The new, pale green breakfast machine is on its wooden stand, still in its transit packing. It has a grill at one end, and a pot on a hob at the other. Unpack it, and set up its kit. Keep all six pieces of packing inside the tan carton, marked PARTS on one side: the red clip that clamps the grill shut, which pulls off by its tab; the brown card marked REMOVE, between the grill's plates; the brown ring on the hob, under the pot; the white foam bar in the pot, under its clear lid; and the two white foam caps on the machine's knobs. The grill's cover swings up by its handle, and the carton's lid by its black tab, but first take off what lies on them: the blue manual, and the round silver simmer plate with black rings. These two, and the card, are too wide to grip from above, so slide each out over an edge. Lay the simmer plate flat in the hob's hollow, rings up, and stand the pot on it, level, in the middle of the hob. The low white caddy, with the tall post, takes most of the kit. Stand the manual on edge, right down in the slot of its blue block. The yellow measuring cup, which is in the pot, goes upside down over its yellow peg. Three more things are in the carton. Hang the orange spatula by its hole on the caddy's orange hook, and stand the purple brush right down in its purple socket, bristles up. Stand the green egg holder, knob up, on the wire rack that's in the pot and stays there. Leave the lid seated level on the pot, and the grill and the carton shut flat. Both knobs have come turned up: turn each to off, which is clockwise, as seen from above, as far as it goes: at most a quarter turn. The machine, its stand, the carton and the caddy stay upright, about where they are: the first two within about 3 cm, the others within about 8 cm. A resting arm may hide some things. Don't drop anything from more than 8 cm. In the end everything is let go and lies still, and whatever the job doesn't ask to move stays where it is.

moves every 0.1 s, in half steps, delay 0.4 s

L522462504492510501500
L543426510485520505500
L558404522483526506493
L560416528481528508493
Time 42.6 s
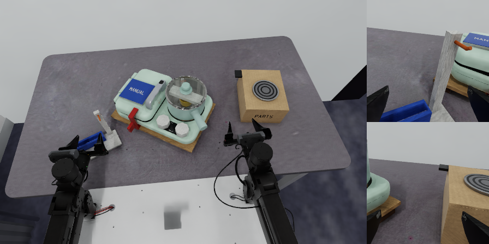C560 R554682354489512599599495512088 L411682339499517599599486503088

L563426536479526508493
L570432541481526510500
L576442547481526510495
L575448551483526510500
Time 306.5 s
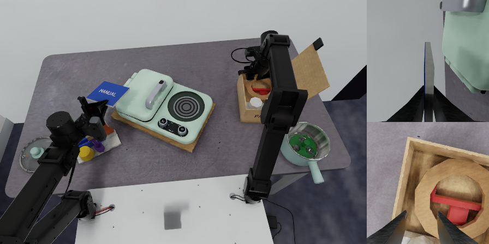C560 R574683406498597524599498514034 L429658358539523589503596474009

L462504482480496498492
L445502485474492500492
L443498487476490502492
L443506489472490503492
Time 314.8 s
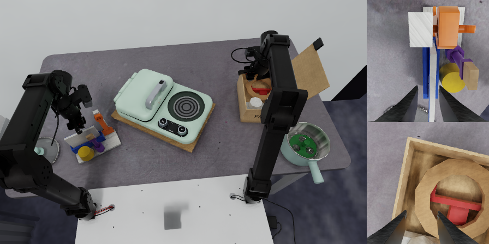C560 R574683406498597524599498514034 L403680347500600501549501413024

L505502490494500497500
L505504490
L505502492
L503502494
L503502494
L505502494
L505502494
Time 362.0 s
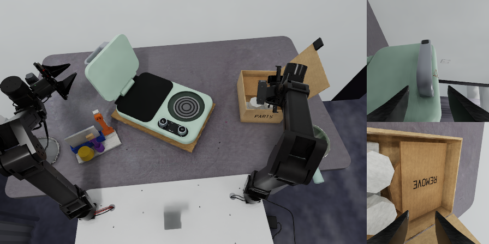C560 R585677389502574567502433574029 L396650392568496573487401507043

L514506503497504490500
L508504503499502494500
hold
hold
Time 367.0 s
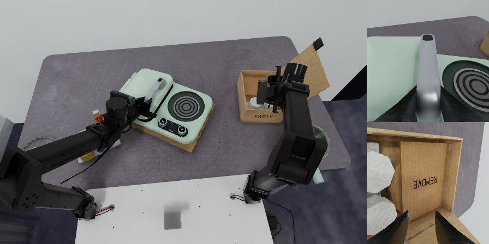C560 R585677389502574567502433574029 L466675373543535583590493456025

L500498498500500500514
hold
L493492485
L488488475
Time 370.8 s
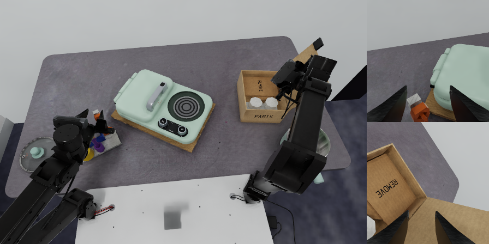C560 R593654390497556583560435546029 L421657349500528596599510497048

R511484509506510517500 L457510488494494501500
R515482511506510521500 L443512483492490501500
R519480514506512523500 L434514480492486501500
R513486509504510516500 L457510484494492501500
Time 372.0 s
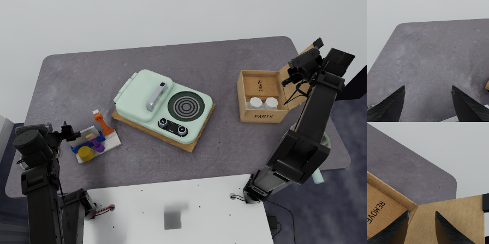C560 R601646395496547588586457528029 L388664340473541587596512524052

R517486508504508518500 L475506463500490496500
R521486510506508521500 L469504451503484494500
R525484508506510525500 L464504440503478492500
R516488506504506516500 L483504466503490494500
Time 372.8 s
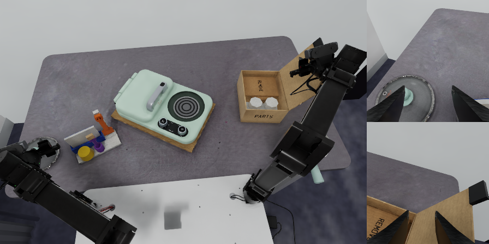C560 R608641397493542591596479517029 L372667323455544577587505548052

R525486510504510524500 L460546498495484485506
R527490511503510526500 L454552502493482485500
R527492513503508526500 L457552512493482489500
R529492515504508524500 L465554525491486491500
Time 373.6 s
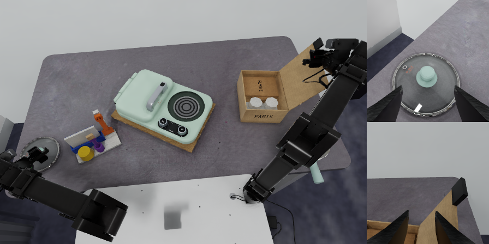C560 R617638401491536593599510506029 L358684320448559562574495567058

R528508519498508520500 L493548527492488499500
R525506516498506516500 L490534523496488502500
R515502509501504510500 L491516515498492504500
R515508511499504512500 L493502507
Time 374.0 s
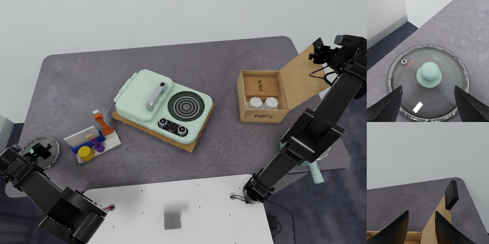C560 R621638404490534593598522503029 L355694324447565554570497572058

R519510516499504512500 L496494504
R519514516497504512505 L498494504
R517512512499504510500 L498496502
R513510509499504508500 L498496502
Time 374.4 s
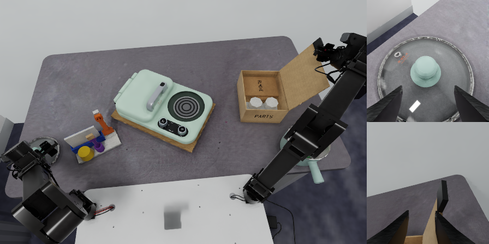C560 R624638406489534593595530500029 L355699327445567549567500575058

R515508511499504506500 L498496502
R515506511499502506500 L498496502
R515508511499502506500 L498496502
R509506507 L498496502
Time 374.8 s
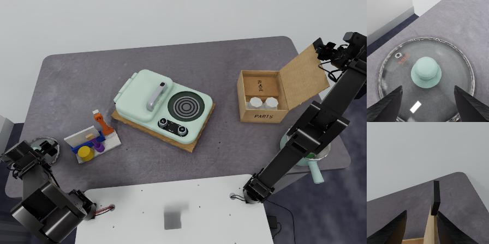C560 R627641409488535593593538498034 L355699327444567549566500575058

R506504503 L498496502
R504502502 L498496502
R504502502
R504502502
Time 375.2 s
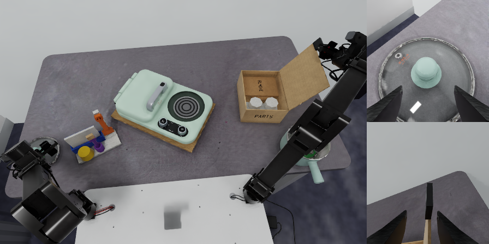C560 R629642411488534593591541497034 L355699327444567549566500575058

R504502502
R504502502
R504502500
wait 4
R502508518500502502500
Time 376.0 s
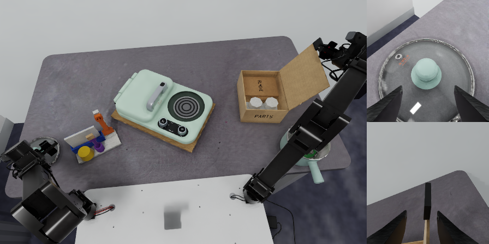C560 R629642411488534593591541497034 L354699328444566550566500575058

R500516538
R497520550500500504500
R497516550
R499506530500502502479
R499500512500502500479
R474488502500502482489
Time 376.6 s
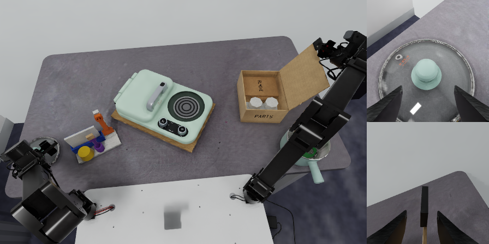C560 R629645416487534593590543497034 L354699328444566550566500575058

R450482501499500468500
R433474504500500458500
R429474505502498454500
R436484502500500454500
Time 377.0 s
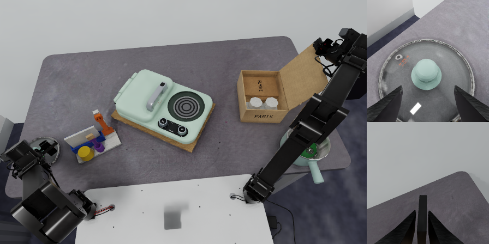C560 R628647420489536593591542495014 L354699328444566550566500575058

R436490502500500454500
R434494502500500454500
R436498502500500454500
R436502502500500456500
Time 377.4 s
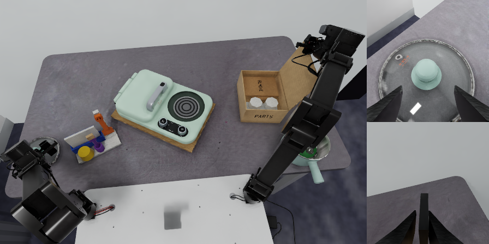C560 R614643420498538593599516495014 L354699328444566550566500575058

R438506502500502456500
R438510500500502456500
R440514500500502454500
R444518501500502454500
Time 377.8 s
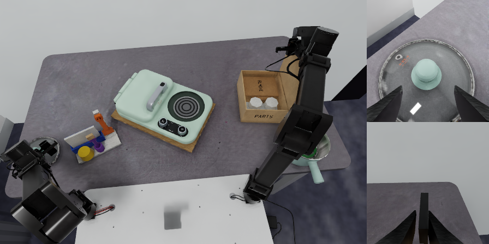C560 R599644421509537592599484496014 L354699328444566550566500575058

R444520501500502456500
R446526501500500456500
R446528501500500456500
R448534501498498460500
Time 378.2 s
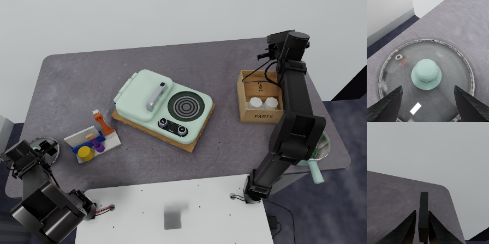C560 R588648421518535592592460497014 L354699328444566550566500575058

R448538501495496463500
R462534502495496473500
R464542503492496475506
R464550501492496475506
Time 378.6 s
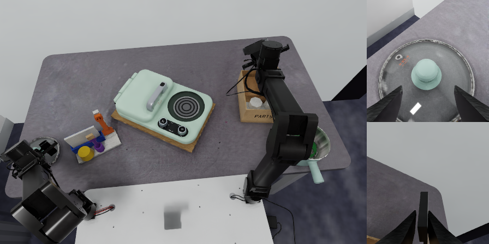C560 R577655421526530592578437499014 L354699328444566550566500575058

R466552501490496477500
R472554501490496477505
R474556502488498475500
R476554500488498477500
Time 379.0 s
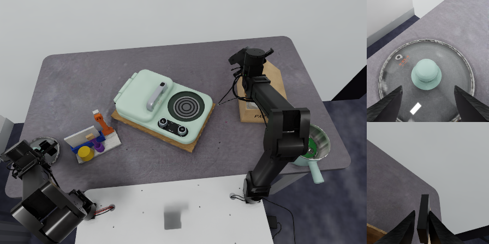C560 R567666421527531591565424507019 L354699328444566550566500575058

R480556500490500477500
R484562500490502477500
R490548499492502483500
R494538499493500487508
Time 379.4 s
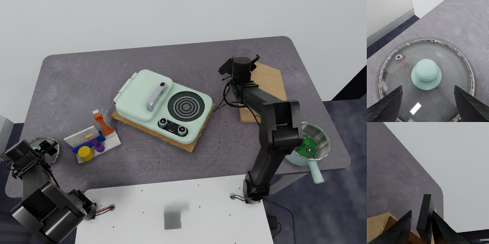C560 R563676422529534589554417514023 L354699328444566550566500575058

R496534502495502487508
R492544499495502487509
R492544497495502487505
R496524500497502494500
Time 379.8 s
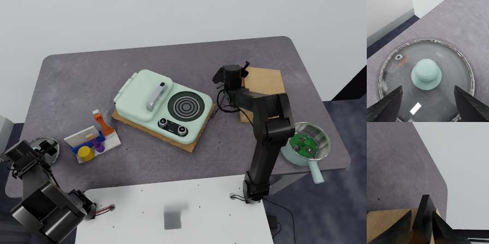C560 R561686422534536587545412519027 L354699328444566550566500575058

R498508500
R494502483
R487496471
R483494466
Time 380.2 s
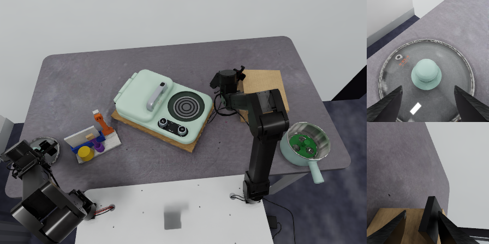C560 R560693422538535586538410520035 L354699328444566550566500575058

R487492473
R492490477
R494492481
R494492483
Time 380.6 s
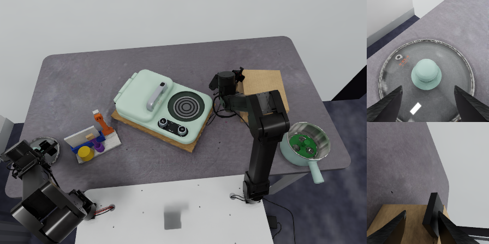C560 R558693418537537585538410522035 L354699328444566550566500575058

R494494483
R494492483
R495494485
R497494490
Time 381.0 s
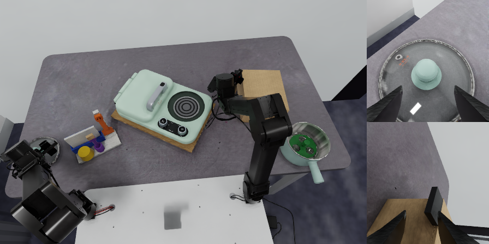C560 R557691415537537585538410522035 L354699328444566550566500575058

R499498494
R498498496
hold
hold
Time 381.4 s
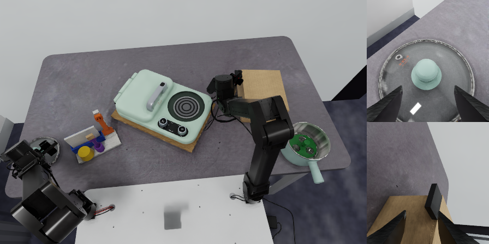C560 R556690412537537585538410522035 L354699328444566550566500575058

hold
hold
hold
hold
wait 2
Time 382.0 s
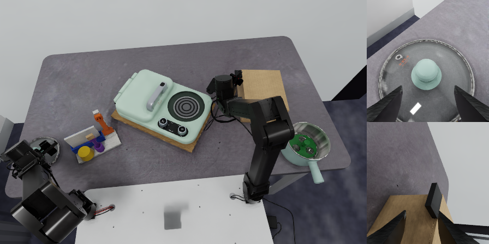C560 R556690412537537585538410522035 L354699328444566550566500575058

R519468474498502500500
R537438445498504502500
R549420432496508502500
R549430430492506503500
R548454434489506505500
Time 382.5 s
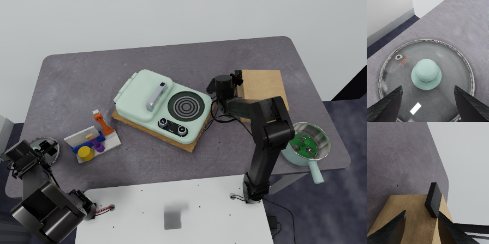C560 R556689410538537585538410523035 L354699328444566550566500575058

R548470442489506509500
R543480448487504511500
R547488448487506515500
R551492451488506517500
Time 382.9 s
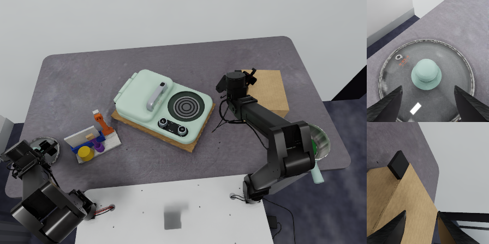C560 R566672397542538582541411520035 L354699328444566550566500575058

R553496451488506519500
R531498471493502513500
R531504471493502515500
R544508464490504521500
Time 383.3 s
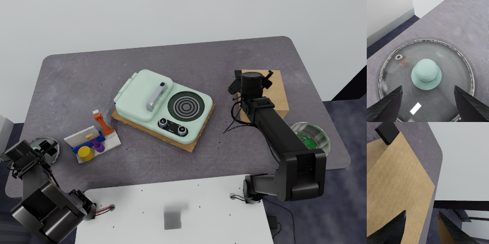C560 R577669387543548577550417524035 L354699328444566550566500575058

R555506455490506525500
R550512457490506525500
R550516459487504527500
R548516462488504525500
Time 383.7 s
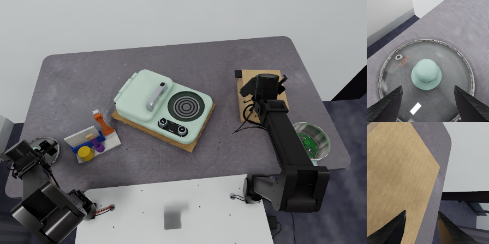C560 R587670379541558571561425526035 L354699328444566550566500575058

R548518462488502525500
R548522462488502525500
R543520466490502523500
R543520466490502525500
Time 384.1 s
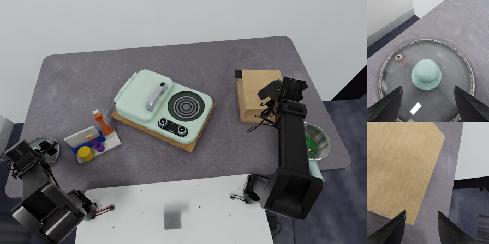C560 R597672371536568564573437526035 L354699328444566550566500575058

R548520462490502525500
R546520464490502523500
R543518466490500525500
R546518464489502527500
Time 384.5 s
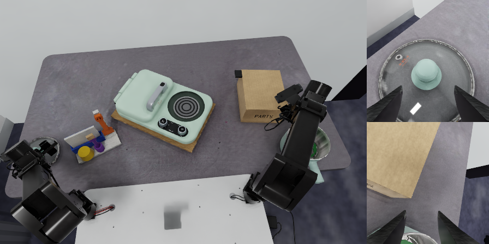C560 R608676364528578557583451526035 L354699328444566550566500575058

R544518464492502525500
R542520464492502525495
R543518466492502525495
R539518468492502523500
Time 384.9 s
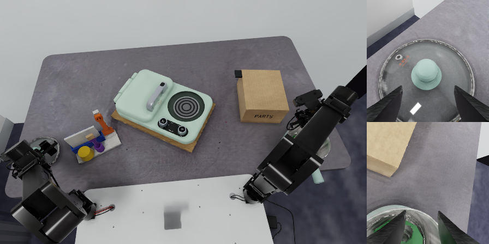C560 R619680356518585549591467524035 L354699328444566550566500575058

R520510480496498518500
R515508485496498516500
R517506486499498514500
R518508484499500514500
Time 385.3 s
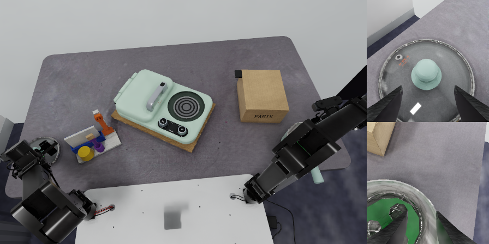C560 R630684349507591541597483520031 L354699328444566550566500575058

R511506487499500512500
R507504493499498510500
R507504495499498510500
R507504495501498510500
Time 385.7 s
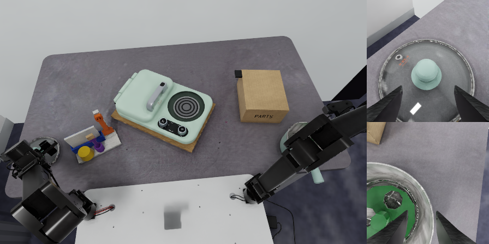C560 R634685346502592539598490518031 L354699328444566550566500575058

R505504494501498508500
R505504494501498508500
R502502496501498508500
R498502498501498506500
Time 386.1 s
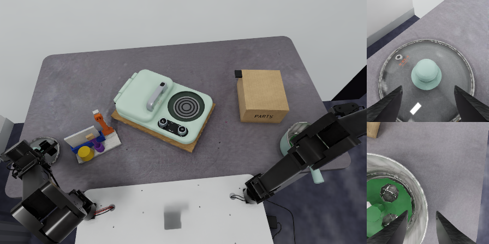C560 R637687344498593536598495517031 L354699328444566550566500575058

R496500502
R496498504
R496498504
R494500503
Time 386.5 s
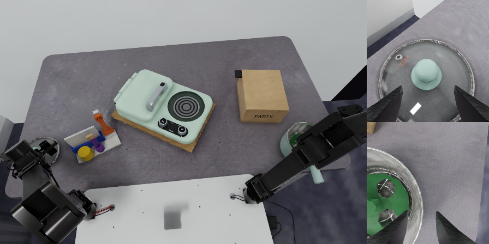C560 R639687342496593536599497517031 L354699328444566550566500575058

R494500503
R494500503
R494500503
R494500503
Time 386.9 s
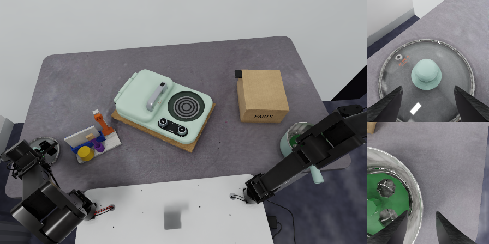C560 R639687343496593536599498517031 L354699328444566550566500575058

R494500503
R494500503
R494500503
R496500504
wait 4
R500530500
R500560500
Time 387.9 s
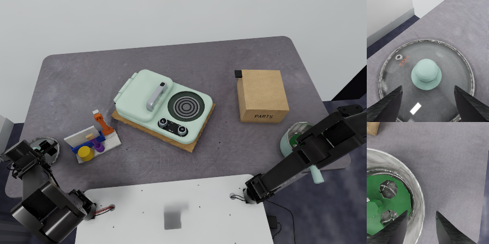C560 R638687343495593537598499518031 L354699328444566550566500575058

R504562500
R508548503
R506540503
R504526502500500498469
R502510502500500498469
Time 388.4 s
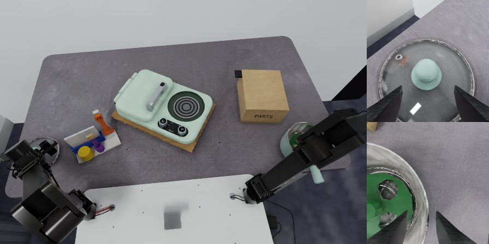C560 R637696343493593536598500518031 L354699328444566550566500575058

R502502500500500498484
hold
hold
hold
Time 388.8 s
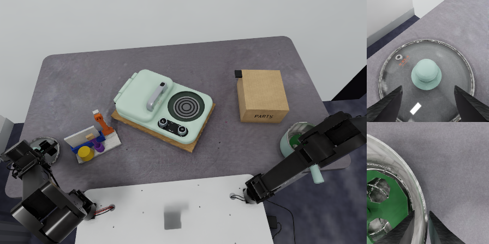C560 R638700343494593537598499518004 L354699328444566550566500575058

R498480500500500504496
R498456498497500508496
R498434498
R492422501
R486448501503502506497
R486474501503502506497
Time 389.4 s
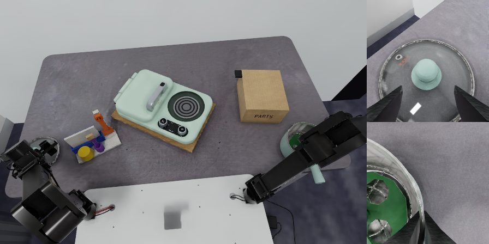C560 R639698343493593535598500519004 L354699328444566550566500575058

R488488503504502504497
R491488505
R491488505
R491488505
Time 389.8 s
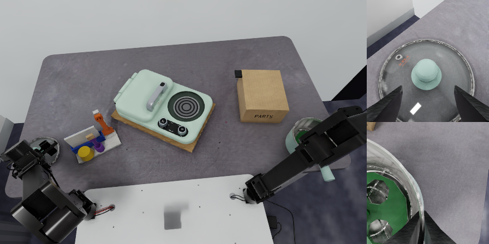C560 R639689342493594535598501519004 L354699328444566550566500575058

R491488505
R491488505
R491488505
R491488505
R491490505
R493492505
R496494504
R496494504
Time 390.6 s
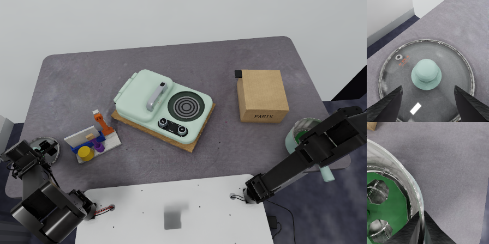C560 R639689342493593535598501519004 L354699328444566550566500575058

R495494506
R495494506
R495494506
R495494506
R495494506
R496494504
R498494502
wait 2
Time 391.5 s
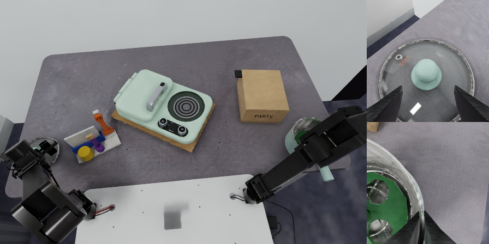C560 R638689343492593536598502518004 L354699328444566550566500575058

hold
R477466506500498500497
R453436510500496502497
R435420512500494502496
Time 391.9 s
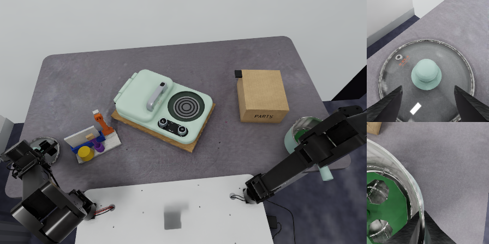C560 R638688343492593536598502518004 L354699328444566550566500575058

R431422511500494504496
R426436519498494504497
R421444525498494504497
R423462529498494504497
R431476528498496502497
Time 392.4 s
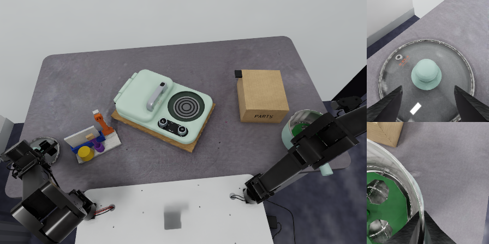C560 R626673346490593536597501523004 L354699328444566550566500575058

R445486525498496500496
R447494527498498500496
R445500531496496500497
R451502531
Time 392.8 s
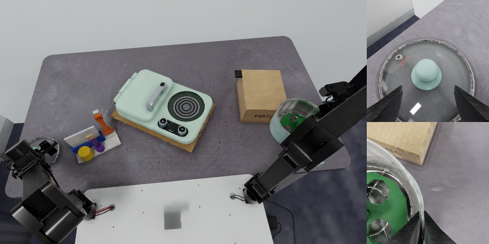C560 R612664352487592536596503528004 L354699328444566550566500575058

R453502534498498498497
R448504535500498496497
R450504535500498498497
R450502535500498498497
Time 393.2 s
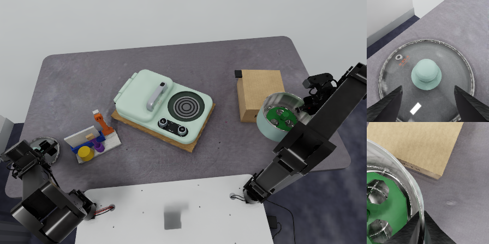C560 R601663357484593535595504531004 L354699328444566550566500575058

R450502539500496498497
R452502538
R450502535502498498497
R446502537502498496496
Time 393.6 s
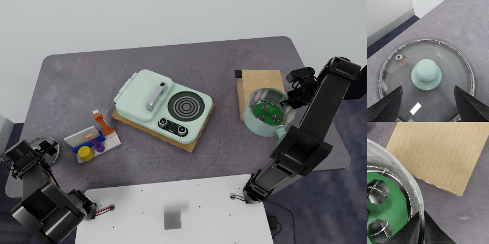C560 R590664363483593533594505535004 L354699328444566550566500575058

R448502535502496496496
R448500535504496496497
R446502537504498496496
R448502539504498498496
